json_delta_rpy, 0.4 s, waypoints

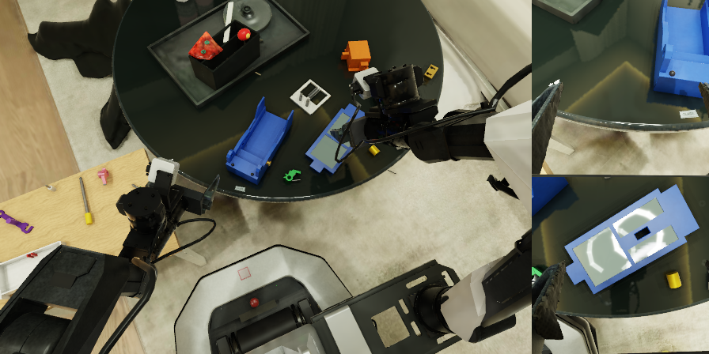R 387 -340 146, 57 -2 -82, -2 -100 1, 101. L 437 13 108, 69 -61 -39, -66 -75 1, 101. Camera 157 -33 742, 31 -13 -94, -39 -92 0

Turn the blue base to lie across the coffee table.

{"right": {"position": {"x": 0.2, "y": 0.1, "z": 0.2}}, "left": {"position": {"x": -24.7, "y": -85.5, "z": -66.6}, "rotation": {"roll": -1.1, "pitch": -2.0, "yaw": -9.1}}}
